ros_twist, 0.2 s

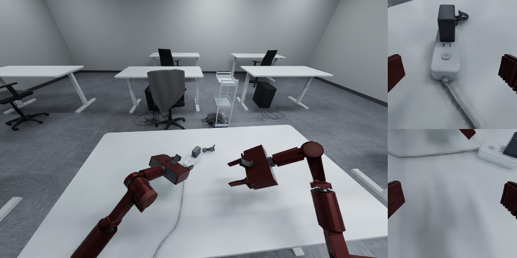R 562 -170 136, 13 76 -64, 99 -16 0, 92. L 657 48 88, 68 -49 -55, -58 -81 0, 92. Base. Camera 219 1 639, 80 -1 -60, 0 -100 1

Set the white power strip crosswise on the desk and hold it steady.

right_twist: {linear: {x: 0.000, y: 0.000, z: 0.000}, angular: {x: 0.00, y: 0.00, z: 0.00}}
right_gripper: {position: 0.092}
left_twist: {linear: {x: 0.125, y: -0.039, z: -0.113}, angular: {x: -0.04, y: -0.05, z: -0.05}}
left_gripper: {position: 0.092}
cmd_vel: {linear: {x: 0.000, y: 0.000}, angular: {z: 0.00}}
